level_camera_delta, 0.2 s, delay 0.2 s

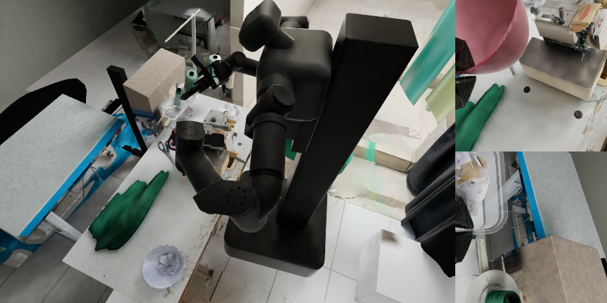R -224 887 1002, -78 63 1, 31 37 88, 2. L -177 846 638, -22 89 41, 1 42 -91, 4. Camera 1197, 0 80 60, 100 0 0

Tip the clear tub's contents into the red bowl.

R418425372510450516498 L500500500500500500496
